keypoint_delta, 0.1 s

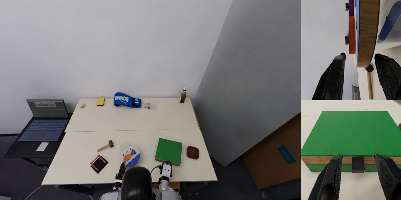R 117 947 291, 22 31 92, 97 -1 -23, 40. L -184 955 284, 11 1 99, 0 100 -1, 36. Camera 1023, 0 73 69, 100 0 0

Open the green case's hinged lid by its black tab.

R500505498495498502503498500 L500499497498507500499498501
